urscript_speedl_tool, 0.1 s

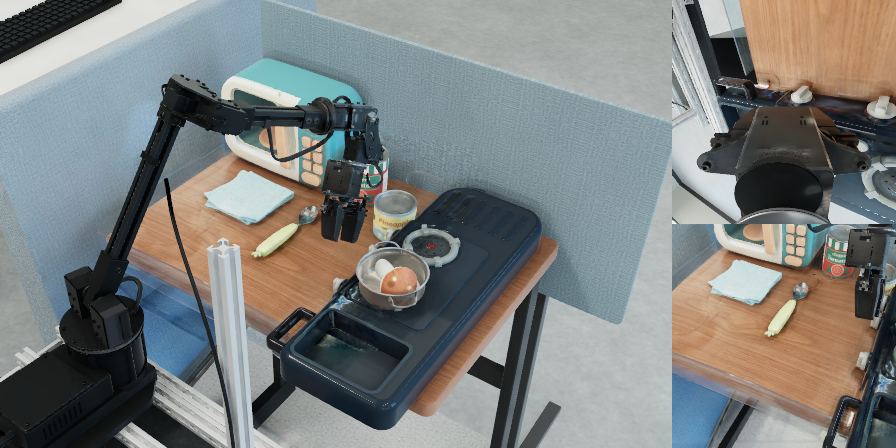R 13 740 943, -19 83 -52, 59 52 62, 40. Camera 841, 1 61 79, 100 -1 0

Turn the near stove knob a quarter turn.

speedl(in_tool([0.068, 0.077, 0.082, 0.45, -0.58, -0.54]), a=5)
rq_move(49)
